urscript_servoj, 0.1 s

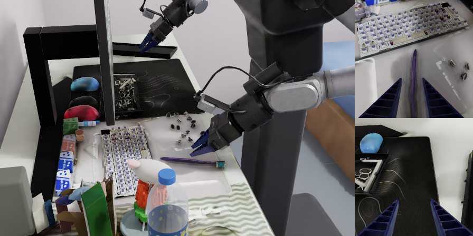R joints 25 -84 22 -86 -45 -18 -54, 293 -559 79, 78 3 -63, 2 -100 -2, 55. L joints 41 19 -26 -129 -6 27 86, 231 138 47, 74 -24 -63, -31 -95 -1, 37. Camera 444 1051 688, -16 -85 -50, -98 18 0
servoj([0.4374, -1.4674, 0.3889, -1.5069, -0.7802, -0.3199, -0.9498]) # right
rq_move(120) # right
servoj([0.7141, 0.3230, -0.4562, -2.2545, -0.1063, 0.4703, 1.4924]) # left
rq_move(164) # left

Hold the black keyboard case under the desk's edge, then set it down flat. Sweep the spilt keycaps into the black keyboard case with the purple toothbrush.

servoj([0.3037, -1.5430, 0.5170, -1.4532, -0.7722, -0.2535, -0.7920]) # right
rq_move(129) # right
rq_move(167) # left
